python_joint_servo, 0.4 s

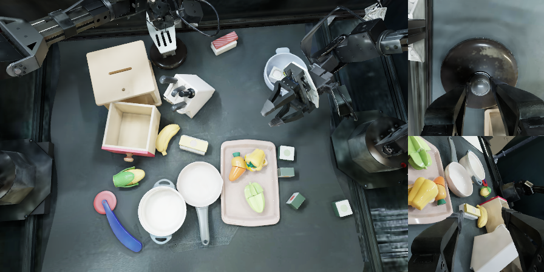R joints -61 3 55 76 82 152, 75 -183 146, -59 77 -25, 27 48 83, 48. L joints 41 42 -22 -3 64 30, 349 53 29, 3 -11 -99, -98 -21 0, 25. Camera -97 -12 714, 24 -3 -97, -9 -100 1
right.servo_j([-1.071, 0.060, 0.955, 1.330, 1.429, 2.652])
right.gripper.move(0.048)
left.servo_j([0.717, 0.732, -0.379, -0.057, 1.121, 0.515])
left.gripper.move(0.025)

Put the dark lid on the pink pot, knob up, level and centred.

right.gripper.move(0.049)
left.servo_j([0.718, 0.680, -0.433, -0.053, 1.227, 0.513])
left.gripper.move(0.000)
